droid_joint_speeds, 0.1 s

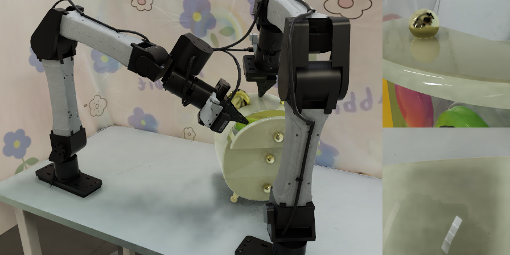R joints 34 84 93 -73 0 0, 273 -125 266, 35 24 -90, 56 -83 0, 0. L joints -78 90 70 -13 -16 77, 141 -139 237, 44 -73 -52, -31 42 -85, 0. Camera -587 -455 549, 78 49 -39, 53 -85 0

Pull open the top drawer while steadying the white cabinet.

[-0.01, 0.00, -0.01, 0.00, -0.02, 0.00, 1.00, 0.01, 0.07, 0.02, 0.06, 0.01, 0.01, 1.00]
